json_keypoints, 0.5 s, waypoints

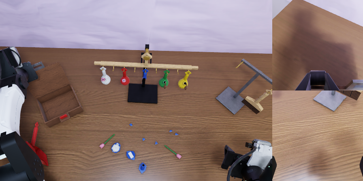R 203 -299 184, 76 -15 -63, -20 -98 0, 96. L 487 489 203, 64 38 -67, 50 -86 0, 18. Camera 66 59 849, 47 -1 -88, 1 -100 2
{"right": {"points": [111.2, -280.8, 259.2, 214.3, -242.4, 184.1, 191.4, -355.8, 183.7]}, "left": {"points": [409.6, 443.9, 282.4, 496.4, 472.6, 202.5, 477.3, 505.3, 202.5]}}

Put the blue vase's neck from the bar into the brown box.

{"right": {"points": [111.3, -280.6, 259.1, 214.3, -242.1, 183.9, 191.3, -355.5, 183.4]}, "left": {"points": [408.7, 443.8, 283.1, 501.8, 463.8, 204.2, 471.6, 515.5, 204.3]}}
